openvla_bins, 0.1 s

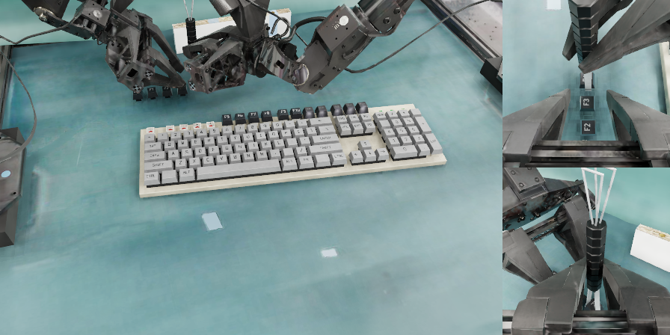R -94 -193 701, -80 -35 49, 60 -58 56, 11. L -118 -153 734, 74 35 58, 17 73 -66, 32. Camera 487, 1 -67 -74

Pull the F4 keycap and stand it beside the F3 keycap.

128 128 128 128 128 128 0 128 128 128 128 128 128 131
